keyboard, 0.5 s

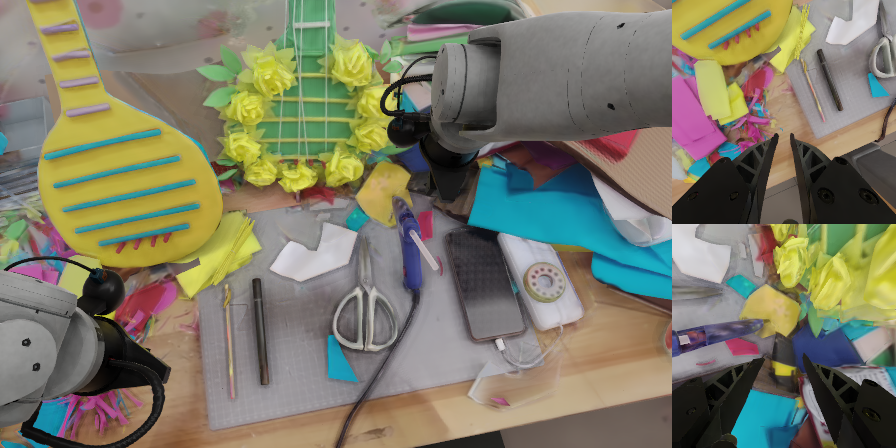R 134 758 411, -6 99 16, 6 -15 99, 55. L -233 694 132, 4 99 14, 97 0 -25, 20. Camera 824, 0 92 40, 100 0 0

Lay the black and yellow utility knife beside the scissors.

R> f8 w1 x1 L> x1
